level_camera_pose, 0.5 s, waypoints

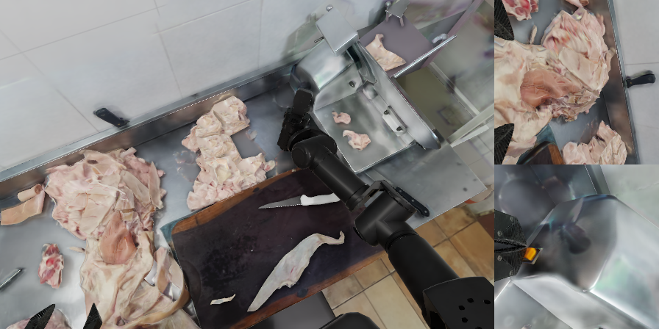R 205 905 606, 31 53 79, 93 0 -37, 0. L -417 786 -36, -1 57 82, 100 -2 2, 95. Camera 964, 0 93 38, 100 0 0
R551726402531553579593500463000 L396696241499557582600498502095

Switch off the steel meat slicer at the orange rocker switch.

R552726402531553579593500463000
